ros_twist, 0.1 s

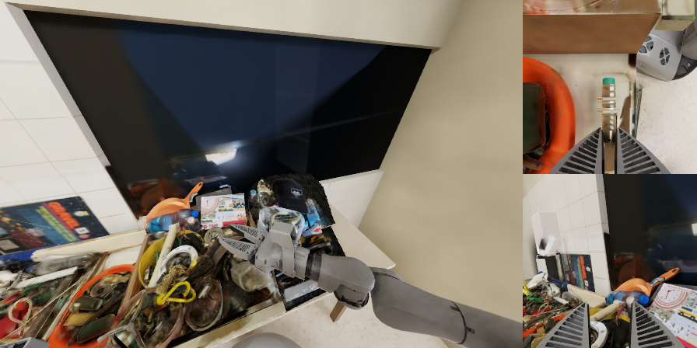R 360 126 313, 43 90 -8, 89 -43 -10, 47. L 112 545 64, 6 -16 -99, -94 -34 -1, 13. Base. Camera 51 24 711, 86 0 -50, 0 -100 0

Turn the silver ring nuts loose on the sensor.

right_twist: {linear: {x: 0.000, y: 0.000, z: 0.000}, angular: {x: 0.00, y: 0.00, z: 0.00}}
right_gripper: {position: 0.049}
left_twist: {linear: {x: 0.002, y: 0.004, z: 0.011}, angular: {x: 0.00, y: 0.00, z: 0.00}}
left_gripper: {position: 0.000}
cmd_vel: {linear: {x: 0.000, y: 0.000}, angular: {z: 0.00}}
